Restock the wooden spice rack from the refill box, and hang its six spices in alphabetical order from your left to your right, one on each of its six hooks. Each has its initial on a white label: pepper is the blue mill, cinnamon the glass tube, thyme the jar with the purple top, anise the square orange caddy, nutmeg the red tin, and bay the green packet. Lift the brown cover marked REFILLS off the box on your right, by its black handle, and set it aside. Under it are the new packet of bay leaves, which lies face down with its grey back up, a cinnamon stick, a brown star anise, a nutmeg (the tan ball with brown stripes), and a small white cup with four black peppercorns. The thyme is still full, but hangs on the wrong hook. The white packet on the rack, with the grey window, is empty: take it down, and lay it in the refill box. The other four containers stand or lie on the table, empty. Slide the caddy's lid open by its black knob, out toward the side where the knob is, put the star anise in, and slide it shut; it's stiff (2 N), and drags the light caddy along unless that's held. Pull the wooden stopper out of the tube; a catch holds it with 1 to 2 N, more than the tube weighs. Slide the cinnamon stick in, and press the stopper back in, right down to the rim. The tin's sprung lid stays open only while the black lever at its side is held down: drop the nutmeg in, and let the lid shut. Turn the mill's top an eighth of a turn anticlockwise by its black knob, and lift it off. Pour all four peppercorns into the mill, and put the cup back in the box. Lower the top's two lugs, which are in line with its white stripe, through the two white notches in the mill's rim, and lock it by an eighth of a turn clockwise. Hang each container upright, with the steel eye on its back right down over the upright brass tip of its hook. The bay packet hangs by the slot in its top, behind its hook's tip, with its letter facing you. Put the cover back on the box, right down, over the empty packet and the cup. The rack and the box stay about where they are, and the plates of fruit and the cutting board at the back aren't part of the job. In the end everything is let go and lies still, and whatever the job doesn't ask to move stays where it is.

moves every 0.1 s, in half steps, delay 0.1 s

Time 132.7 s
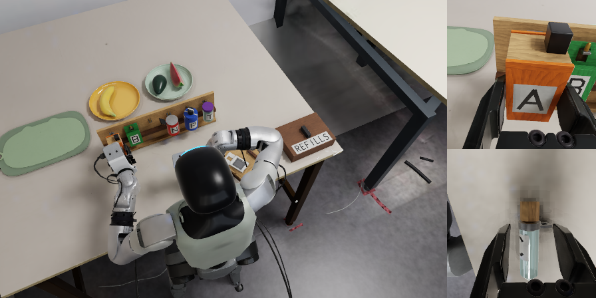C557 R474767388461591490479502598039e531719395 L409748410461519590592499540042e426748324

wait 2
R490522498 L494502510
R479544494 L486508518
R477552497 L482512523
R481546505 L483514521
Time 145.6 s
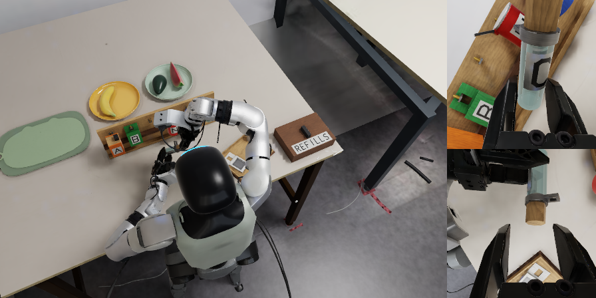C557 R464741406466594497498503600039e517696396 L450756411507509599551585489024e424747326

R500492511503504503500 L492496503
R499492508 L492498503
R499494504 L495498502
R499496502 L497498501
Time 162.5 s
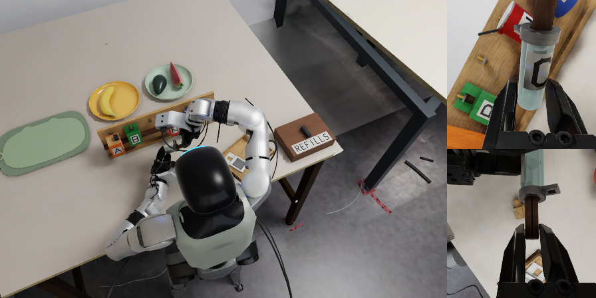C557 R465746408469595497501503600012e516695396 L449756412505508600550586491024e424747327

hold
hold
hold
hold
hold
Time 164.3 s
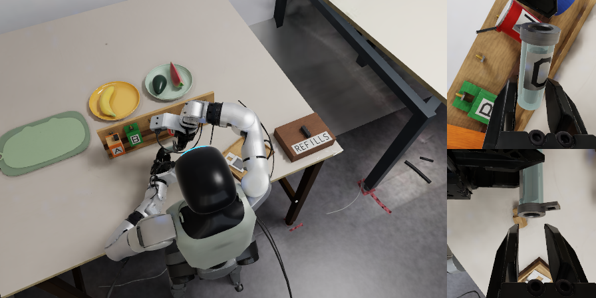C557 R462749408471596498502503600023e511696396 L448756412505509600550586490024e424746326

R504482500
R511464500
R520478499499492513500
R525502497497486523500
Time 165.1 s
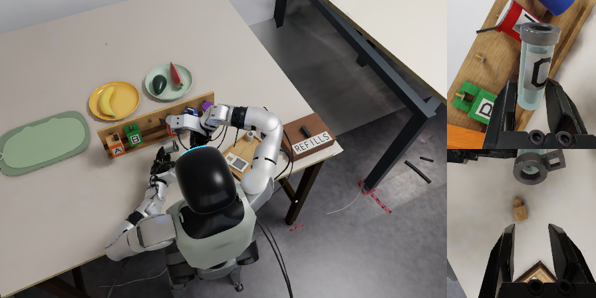C557 R470754409454588491496508600031e528702396 L448756412505509600550586490024e424746326

R510560491502466553500
R510550496503472546500
R509532504506480533500
R506522500505484524500
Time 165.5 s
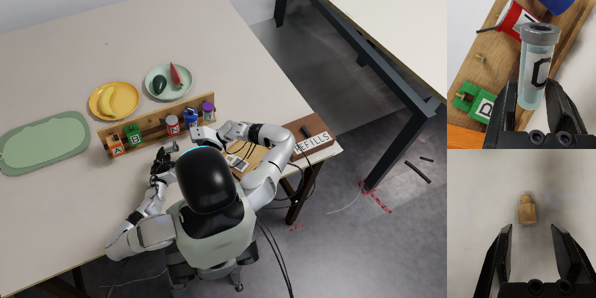C557 R474768407430568479476506597036e539716393 L448756412505509600550586490024e424746326

R502508501503490514500
R499502497501494507500
hold
R498500495
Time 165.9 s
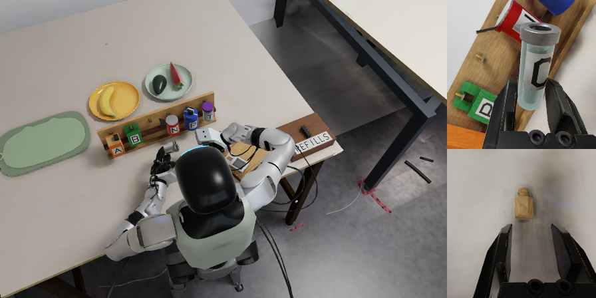C557 R475770408426563477471502596036e540720392 L448756412505509600550586490024e424746326

R498500495
R498500495
R500500496
R498500495
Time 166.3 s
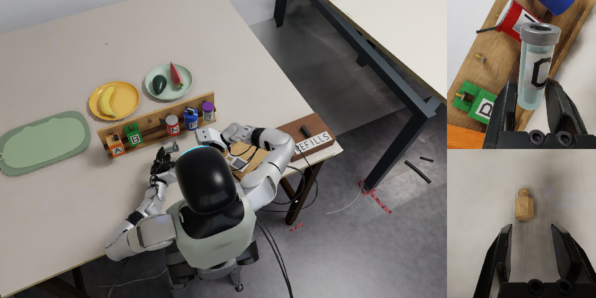C557 R475770408426563477471501596036e540720392 L448756412505509600550586490024e424746326

hold
hold
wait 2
R486516492
R472532484500496500500
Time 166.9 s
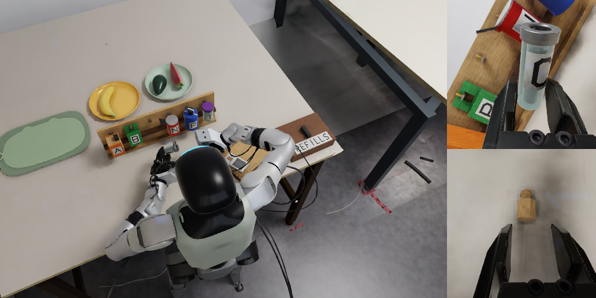C557 R474770407426562476470501596036e540720392 L448756412505509600550586490024e424746326

R467538487
R473534493
R487520501
R497510503
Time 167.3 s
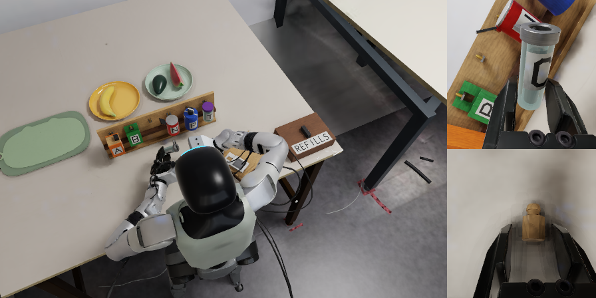C557 R468775404426562474468502595036e535724392 L448756412505509600550586490024e424746326

R503506503501502498464
R501504503499502497464
R502502501499500497479
R504504501501500498480
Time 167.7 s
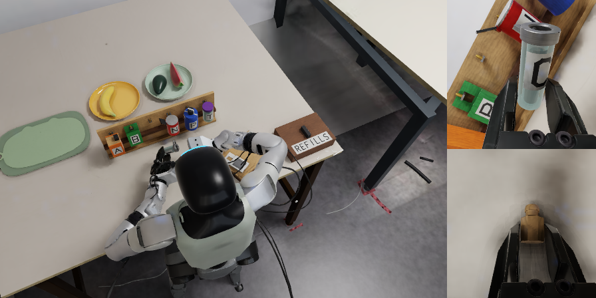C557 R468776404426562474468502595021e535725392 L448756412505509600550586490024e424746326

R501504503500502500480
R501502503500502500480
R502482501
R503462499
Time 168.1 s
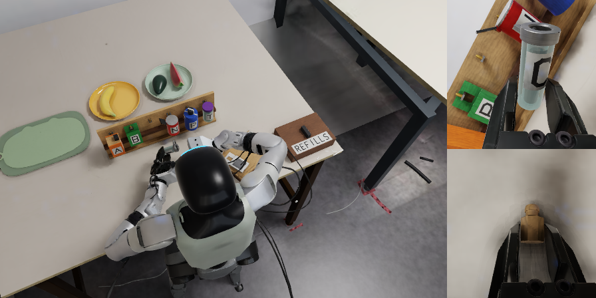C557 R468776404426562474468501595021e534725392 L448756412505509600550586490024e424746326

R509436482500506489490
R514420465501512481490
R519412463503522465490
R519414464501528455490
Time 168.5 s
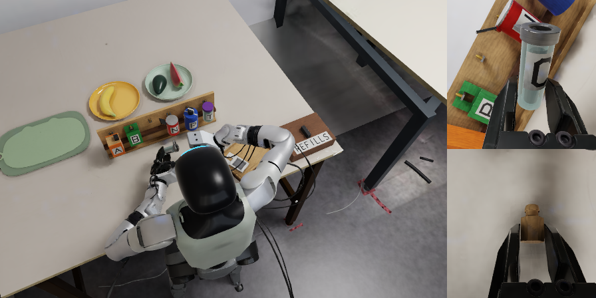C557 R471765403431570481475501597021e538714393 L448756412505509600550586490024e424746326

R513416488501532449490
R514422508500534446490
R500438532500530452490
R489452549498528462490e414462510
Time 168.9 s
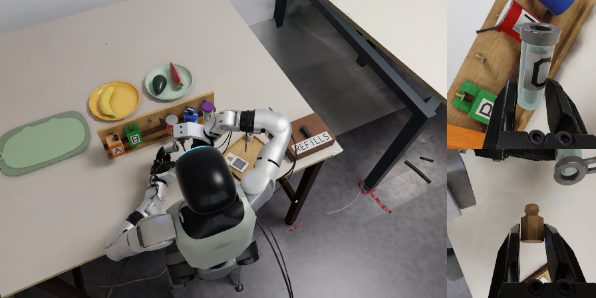C557 R471749402453588495491501600021e533700395 L448756412505509600550586490024e424746326

R479482541497520480490e432488509
R475502531501514492490
R481502516502506501490
R487498510
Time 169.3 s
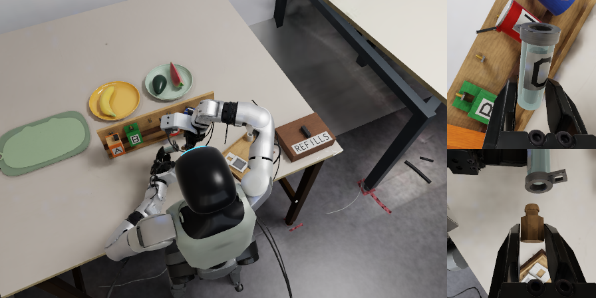C557 R468747407465594497500503600021e521696396 L448756412505509600550586490024e424746326

R496496509
R497496507
R496496505
R496496505
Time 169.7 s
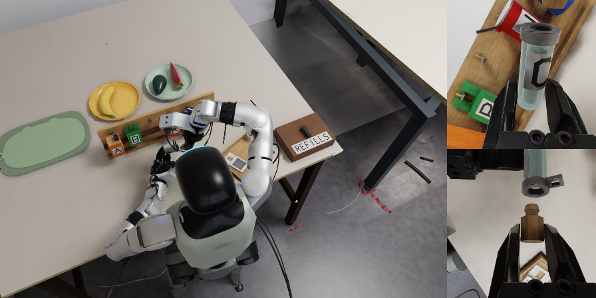C557 R467747407465594497501503600021e520697396 L448756412505509600550586490024e424746326

R496496505
R497496503
R497496501
hold
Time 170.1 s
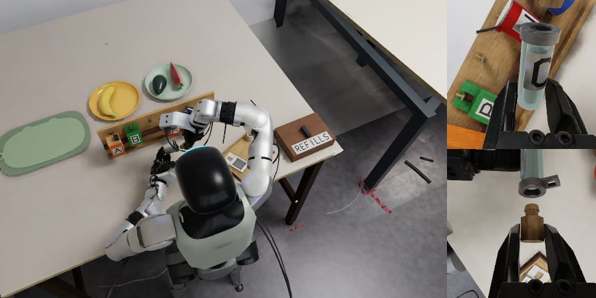C557 R467747408464593498501502600021e520697396 L448756412505509600550586490024e424746326

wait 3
R491502501
R482506501
R486504503
R496502505
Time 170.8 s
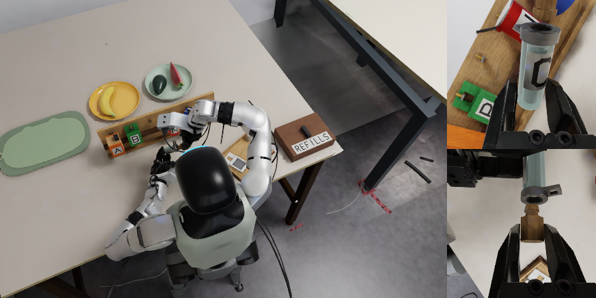C557 R464747408464593498501503600021e518697397 L448756412505509600550586490024e424746326

R499504504
R495506502
R493508501
R493508501
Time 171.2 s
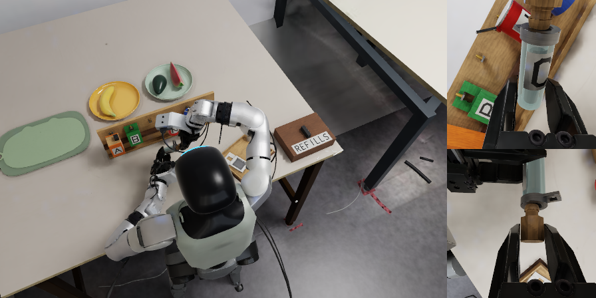C557 R463747408463593498501503600021e517697397 L448756412505509600550586490024e424746326

R497506503
R497506501 L504498500
R499504502 L506496500
R499504502 L504496500
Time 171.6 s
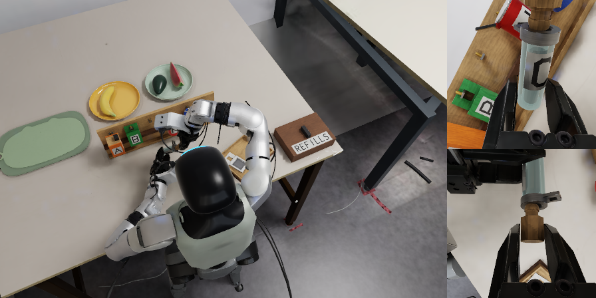C557 R463748408464593498501503600021e516697397 L448757412504509599550586490024e424746326

R499504502 L504498500
R499504502 L504496500
L504496500
L504496500
L504496500
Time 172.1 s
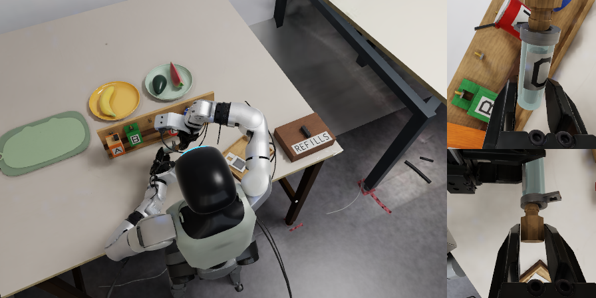C557 R463748408464593498501503600021e516697397 L448757412504510599550586490024e424746326

L504496500
L504496500
L504496500
L491508501
L489508500
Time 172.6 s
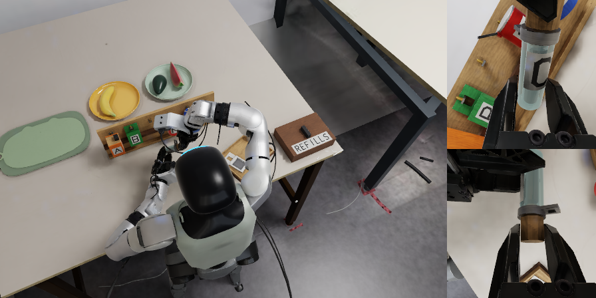C557 R462748408463593498501502600021e516698397 L450755412507507600551586490024e424747327

L491508501
R498502499 L491508501
R492506499 L491506501
R492504499 L494506500
R494502500 L496504500
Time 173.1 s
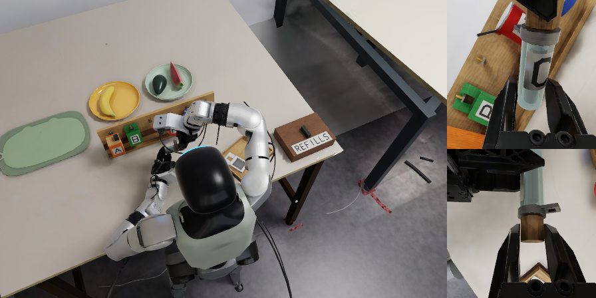C557 R462749408464593499501502600021e515698397 L449756412505508600550586490024e424747327

hold
hold
hold
hold
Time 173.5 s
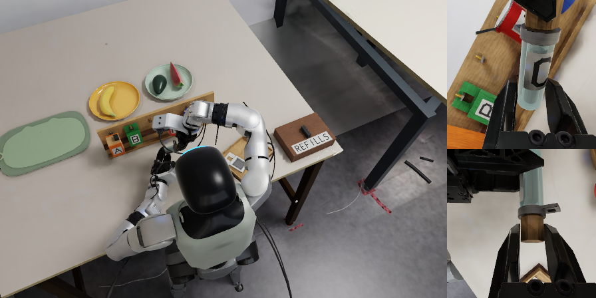C557 R461749408464593499502502600020e515698397 L449756412505509600550586490024e424747327

R496500499
R494502500
R494502500500498500527
R496500499498498499527
R498500499498500499520
hold
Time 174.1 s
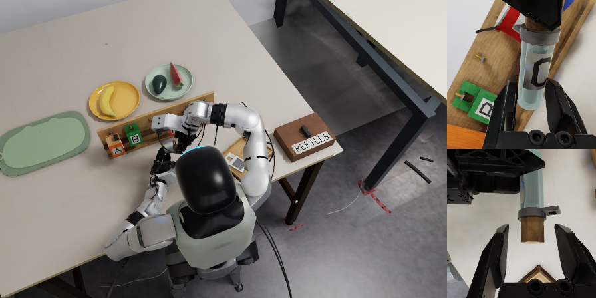C557 R461750408464593498501502600044e514698397 L448756412505509600550586490024e424747327

hold
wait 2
R507482499
R513466499
R536450502499504502500
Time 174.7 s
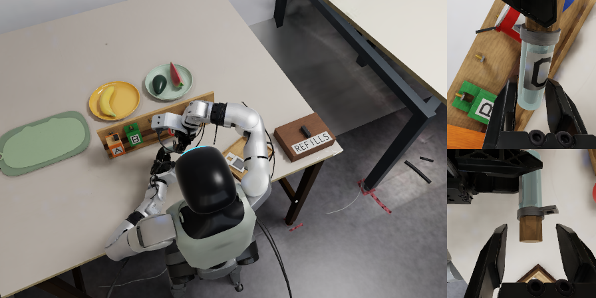C557 R461748409464593499502502600045e515697396 L448756412505509600550586490024e424747327

R556444501501508503500
R590470506502520505500 L499496502501500492490
R615502508503528508500 L497494503500498483490
R630520509503532510500 L493492508502496464490
